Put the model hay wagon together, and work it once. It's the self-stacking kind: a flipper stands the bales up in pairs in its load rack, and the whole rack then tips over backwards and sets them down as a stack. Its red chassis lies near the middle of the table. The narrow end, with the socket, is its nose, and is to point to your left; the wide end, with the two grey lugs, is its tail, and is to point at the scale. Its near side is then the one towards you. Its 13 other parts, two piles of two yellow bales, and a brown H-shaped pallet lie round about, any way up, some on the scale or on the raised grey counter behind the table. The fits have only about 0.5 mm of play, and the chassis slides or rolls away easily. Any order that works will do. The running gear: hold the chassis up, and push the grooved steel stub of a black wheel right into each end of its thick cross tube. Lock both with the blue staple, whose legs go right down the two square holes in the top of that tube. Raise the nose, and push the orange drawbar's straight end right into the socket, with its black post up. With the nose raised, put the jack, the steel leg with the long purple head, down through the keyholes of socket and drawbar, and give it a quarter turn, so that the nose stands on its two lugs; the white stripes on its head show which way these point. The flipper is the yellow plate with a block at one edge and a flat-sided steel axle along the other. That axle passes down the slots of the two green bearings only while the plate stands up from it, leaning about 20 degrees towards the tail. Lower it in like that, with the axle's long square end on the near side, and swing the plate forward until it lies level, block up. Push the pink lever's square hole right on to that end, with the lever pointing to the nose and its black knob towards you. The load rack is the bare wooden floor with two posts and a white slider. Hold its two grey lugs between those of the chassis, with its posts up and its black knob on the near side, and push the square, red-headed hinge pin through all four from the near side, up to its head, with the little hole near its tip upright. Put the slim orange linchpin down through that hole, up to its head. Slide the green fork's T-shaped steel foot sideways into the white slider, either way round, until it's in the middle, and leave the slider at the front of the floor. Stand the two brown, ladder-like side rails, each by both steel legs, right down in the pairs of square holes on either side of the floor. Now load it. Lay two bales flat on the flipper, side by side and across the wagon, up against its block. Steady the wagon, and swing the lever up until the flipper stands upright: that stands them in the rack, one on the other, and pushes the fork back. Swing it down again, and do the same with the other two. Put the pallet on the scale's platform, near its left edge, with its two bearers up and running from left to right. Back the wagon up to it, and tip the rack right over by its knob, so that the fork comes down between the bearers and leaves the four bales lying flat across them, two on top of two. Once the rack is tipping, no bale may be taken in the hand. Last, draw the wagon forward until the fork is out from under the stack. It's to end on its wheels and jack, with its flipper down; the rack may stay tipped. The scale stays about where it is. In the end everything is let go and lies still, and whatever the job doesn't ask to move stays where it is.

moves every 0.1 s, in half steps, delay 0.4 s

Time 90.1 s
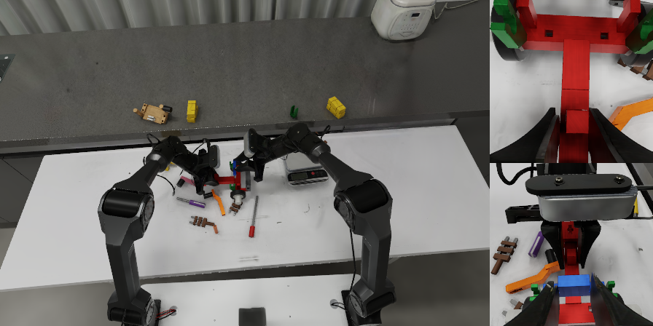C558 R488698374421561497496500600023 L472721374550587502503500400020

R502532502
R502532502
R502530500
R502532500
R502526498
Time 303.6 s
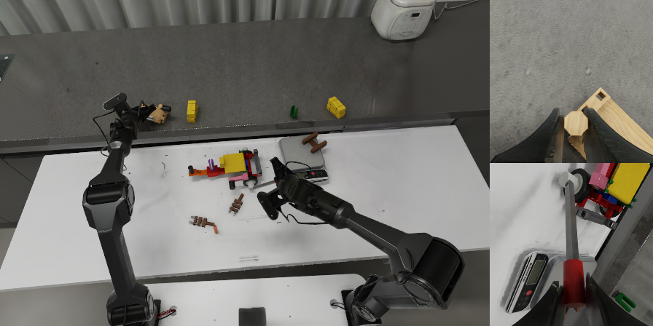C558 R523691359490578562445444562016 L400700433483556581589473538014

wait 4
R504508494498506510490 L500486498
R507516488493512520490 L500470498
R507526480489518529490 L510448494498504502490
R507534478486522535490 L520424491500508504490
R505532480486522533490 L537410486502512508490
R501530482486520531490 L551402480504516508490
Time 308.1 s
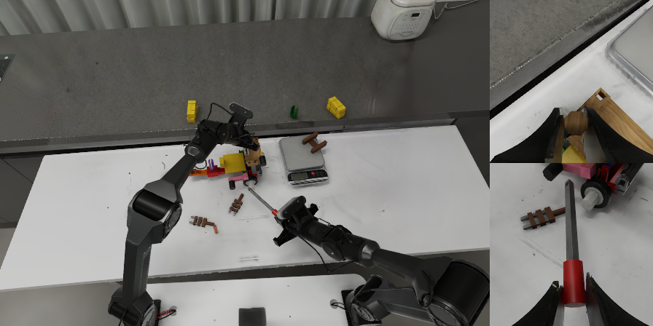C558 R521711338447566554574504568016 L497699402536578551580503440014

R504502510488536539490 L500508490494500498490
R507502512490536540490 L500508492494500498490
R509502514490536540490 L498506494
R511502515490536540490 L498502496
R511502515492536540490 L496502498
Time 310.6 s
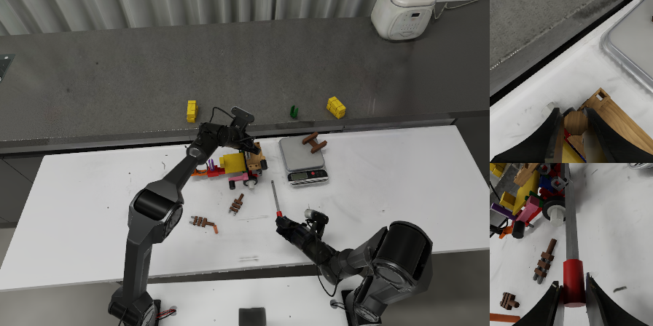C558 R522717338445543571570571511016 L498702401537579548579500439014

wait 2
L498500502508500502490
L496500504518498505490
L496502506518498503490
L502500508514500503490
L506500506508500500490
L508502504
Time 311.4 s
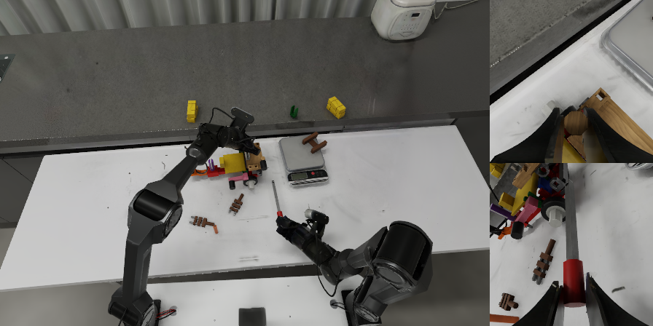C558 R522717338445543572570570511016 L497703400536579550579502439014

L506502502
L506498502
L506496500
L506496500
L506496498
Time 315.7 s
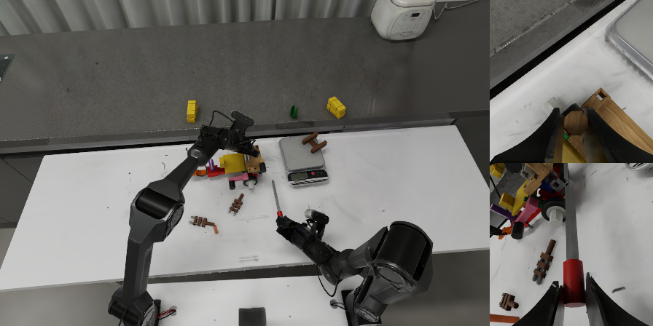C558 R522717338445543572570571511016 L498707401536580548579501439014

L500514502
L500510502
L498508502
L498508502
L500506502
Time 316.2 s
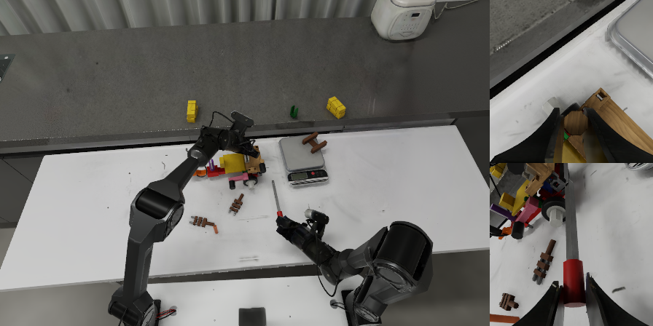C558 R522717338445543572570571511016 L498708401536580548580501439014

L500506500
L498504500
L498504502
L500504500
hold
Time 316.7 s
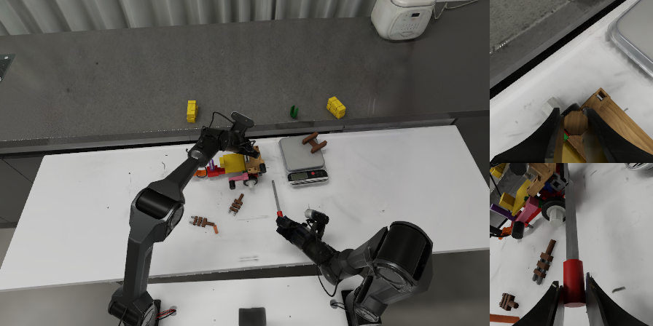C558 R522717338445543572570571511016 L498708401536580548580501440014

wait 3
R486504501
R472506505
R458508506500500502490
R452506508502498504490
R466504508
R475502515
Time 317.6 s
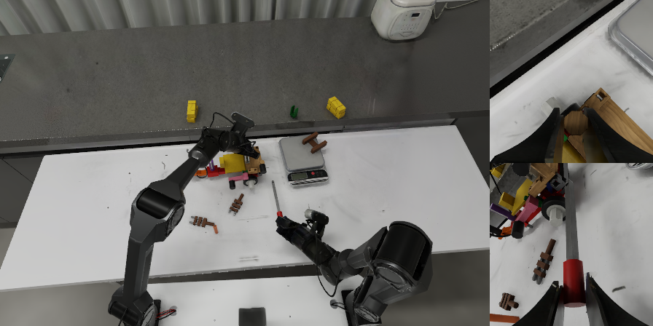C558 R521718338445544571570570510016 L498709401536580548580501439014

R481500523
R485498527
R489498527
R491502524
R493504516
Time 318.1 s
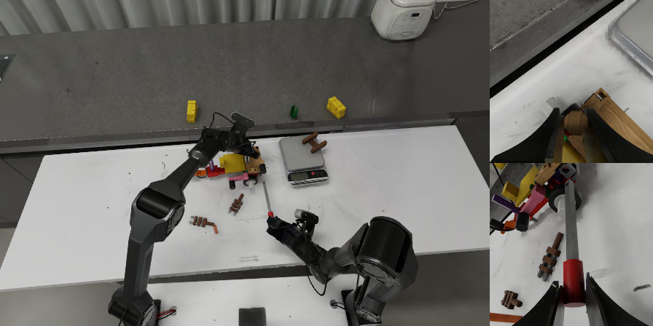C558 R515719340444543571570571512016 L498709401536580548580501439014

R493504516
R493504518
R493502520
R493502516
R494502510
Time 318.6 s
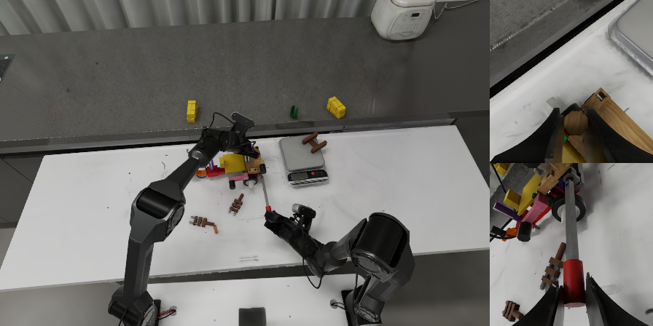C558 R514719344444542572569571512016 L498709401536580548580501439014

R496502506
R496502506
R496502506
R496502506
R496500504
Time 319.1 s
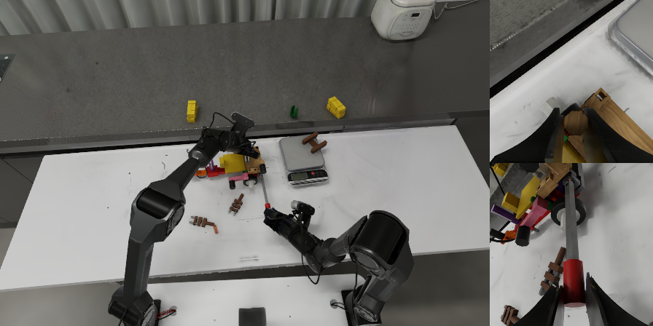C558 R513719346444542572569571512016 L498709401536580548580501439014

hold
hold
hold
hold
hold
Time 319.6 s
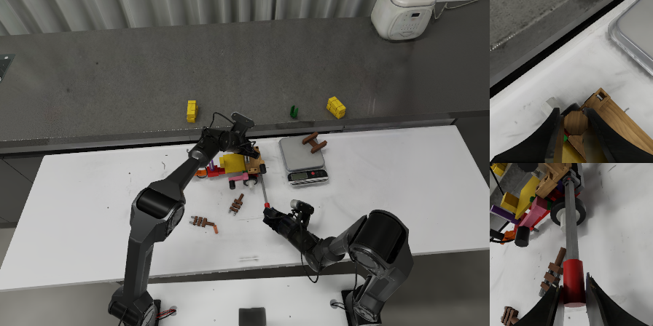C558 R513719346444542571569571512016 L498709401536580548580501439014

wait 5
R500500502
R500500504
R498500504
R498502504
R498502506
R500500508
R500500508
R500500510
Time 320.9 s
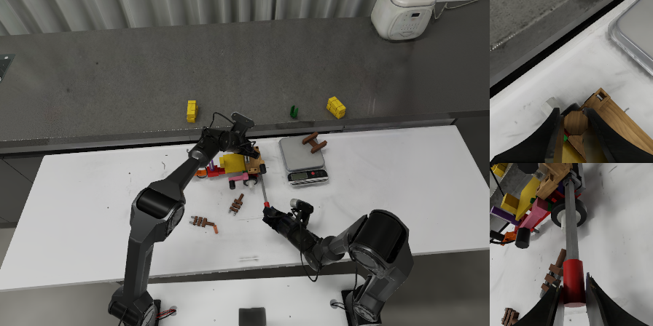C558 R513719347444542571569572512016 L498709401536580548580501439014

R500500508
R500500506
hold
hold
hold
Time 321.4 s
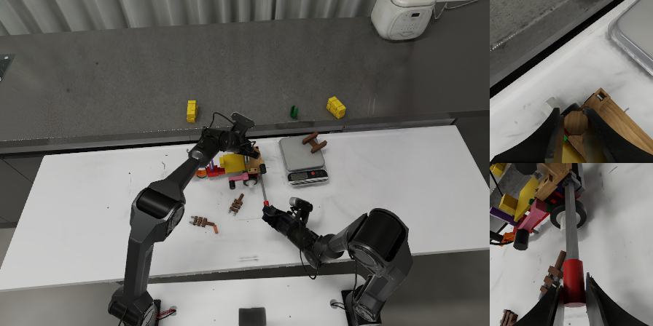C558 R512719348444543571569571512016 L498709401536580548580501439014

hold
R500500504
R500500506
R500500508
R500500508
R500500508
R500500510
R499500512
R499498514
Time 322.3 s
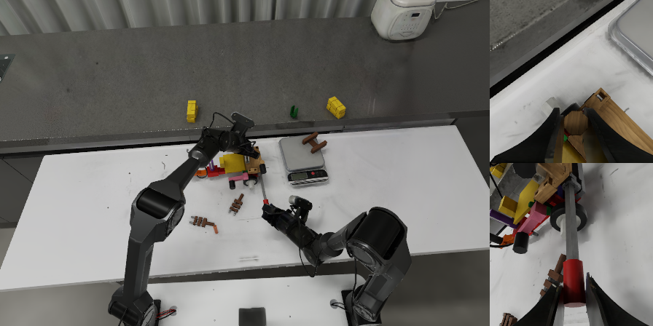C558 R512719350444542571569572512016 L498709401536580548580501439014

R500500508
R500500504
hold
hold
R499500514
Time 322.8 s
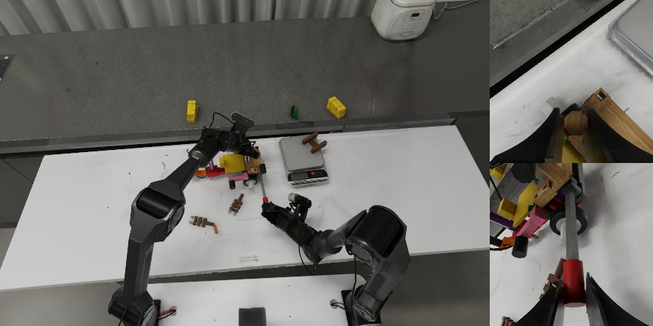C558 R512719352444542571569572512016 L498709401536580548580501440014

R497498526
R496498534
R496498536
R494498538
R494498538
R494498538
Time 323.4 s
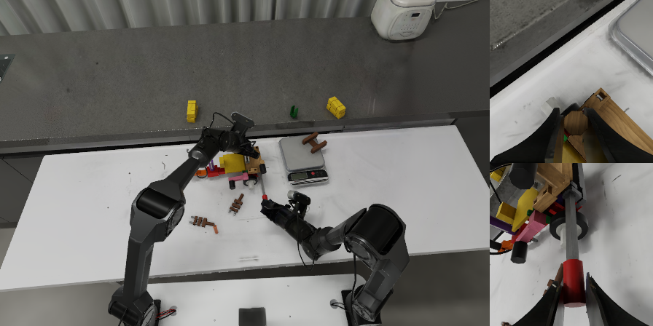C558 R511719355444542571569572512016 L498709401535580548580501440014

R496498536
R497498524
R499498516
R499498512
R500498510
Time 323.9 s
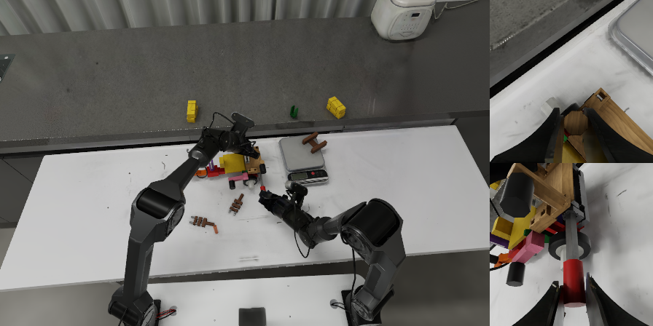C558 R510719363444542571569572512016 L498709401535580548580501439014

R500498508
R500498508
R500498508
R500498508
R500498508
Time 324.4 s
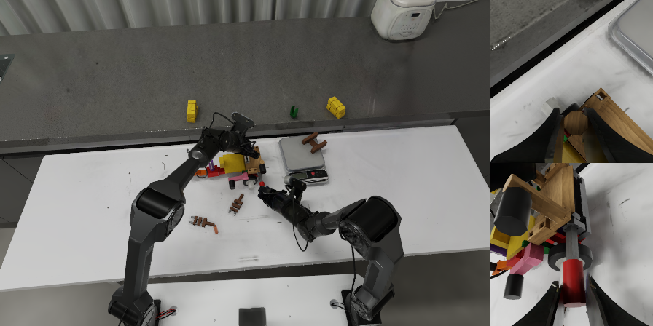C558 R509719366444542571569572512016 L498709401535580548579501439014

R500498508
R500498510
R500498510
R500498510
R500498510
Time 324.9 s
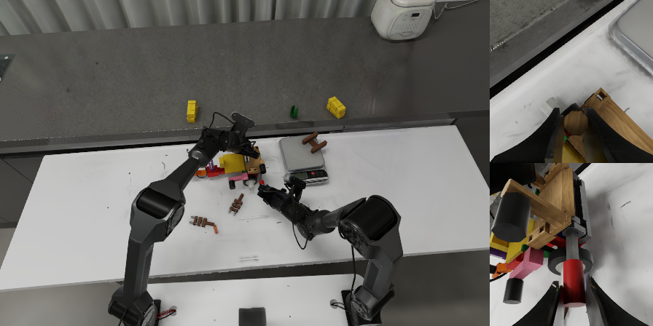C558 R509719367444542571568572511016 L498709401535580548580501439014

R499498512
R500498508
R500498506
R500498504
hold
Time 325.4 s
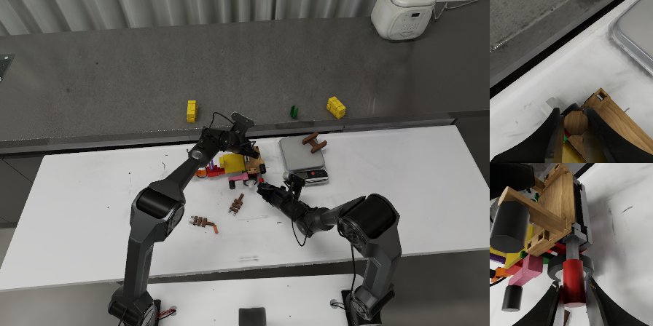C558 R509719369444542571568572511016 L498709401535580548580501440014

hold
hold
hold
hold
hold
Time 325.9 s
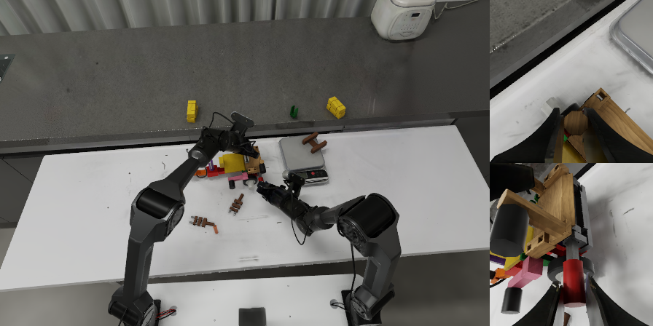C558 R509719370444542571568572511016 L497709401535580548580501440014

hold
R500500506
R499500514
R499498518
R499500520
R497500518
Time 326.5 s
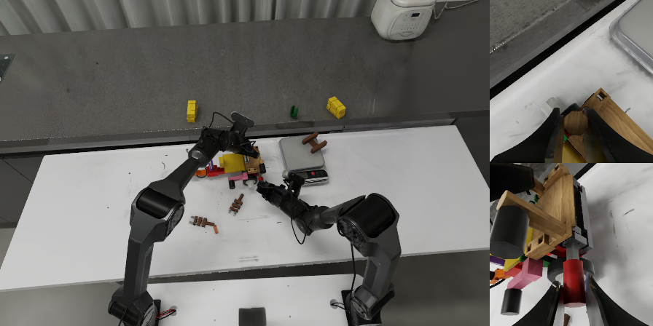C558 R509719370444543571569572511016 L497709401535580548580501440014

R497498518
R499500518500500500490
R499500514
R500500508
R500500504
